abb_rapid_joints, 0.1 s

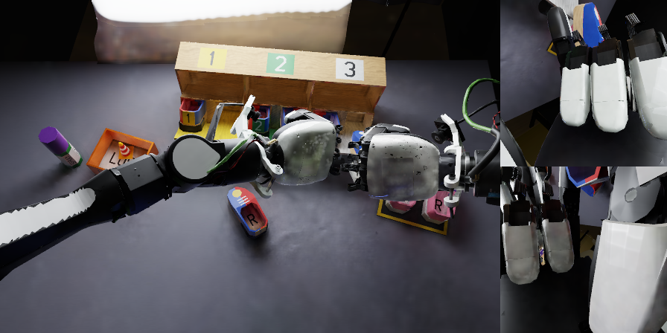R joints -19 -46 59 -100 45 -24, 439 -148 153, 12 7 -99, -1 -100 -7, 38, tips 39 103 69, 43 40 74, 22 73 5, 37 71 -9, 48 71 -25. L joints 15 -71 62 113 -17 11, 475 -8 140, 11 0 -99, 6 -100 1, 51, tips 44 -111 72, 43 -33 75, 22 -72 11, 34 -72 -3, 47 -70 -18. Camera 173 51 726, 40 1 -92, 2 -100 0
T_ROB_R: MoveAbsJ [-18.9,-46.4,59.4,-100.5,45.3,-24.0], vmax, fine, tool0;
T_ROB_R: g_MoveTo 37.9;
T_ROB_R: Set_thumb [39.3,102.7,68.7];
T_ROB_R: Set_index [42.9,39.9,74.0];
T_ROB_R: Set_middle [22.1,73.4,4.7];
T_ROB_R: Set_ring [36.9,71.4,-8.9];
T_ROB_R: Set_little [48.3,70.6,-25.5];
T_ROB_L: MoveAbsJ [15.1,-71.3,61.9,113.2,-17.3,10.7], vmax, fine, tool0;
T_ROB_L: g_MoveTo 51.2;
T_ROB_L: Set_thumb [43.5,-110.6,72.3];
T_ROB_L: Set_index [43.4,-33.4,75.5];
T_ROB_L: Set_middle [21.9,-72.2,10.8];
T_ROB_L: Set_ring [34.3,-71.6,-3.3];
T_ROB_L: Set_little [47.0,-70.1,-18.3];

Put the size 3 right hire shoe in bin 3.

T_ROB_R: MoveAbsJ [-14.5,-52.4,65.0,-110.8,44.0,-10.2], vmax, fine, tool0;
T_ROB_R: g_MoveTo 19.8;
T_ROB_R: Set_thumb [39.3,102.8,68.7];
T_ROB_R: Set_index [42.9,39.7,74.0];
T_ROB_R: Set_ring [36.8,71.4,-9.0];
T_ROB_L: MoveAbsJ [18.7,-66.4,49.0,114.6,-2.4,11.7], vmax, fine, tool0;
T_ROB_L: g_MoveTo 62.1;
T_ROB_L: Set_thumb [43.3,-111.9,72.5];
T_ROB_L: Set_index [43.3,-32.3,75.7];
